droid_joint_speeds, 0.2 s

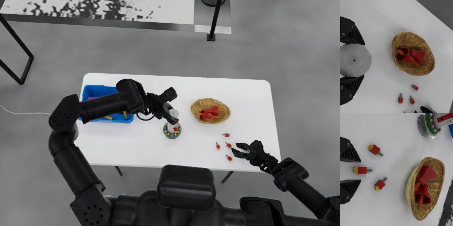R joints 10 -78 30 -104 -50 3 17, 405 -311 48, 49 51 -71, 72 -69 0, 33. L joints -106 44 -108 -104 90 48 -6, 485 48 229, 22 -44 -87, -90 -45 0, 56. Camera -26 35 1298, 44 3 -90, 9 -100 1

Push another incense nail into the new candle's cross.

[-0.06, 0.09, 0.01, 0.05, 0.05, 0.05, 0.03, 0.68, 0.00, 0.00, 0.00, 0.00, 0.00, 0.00, 0.00, 0.60]
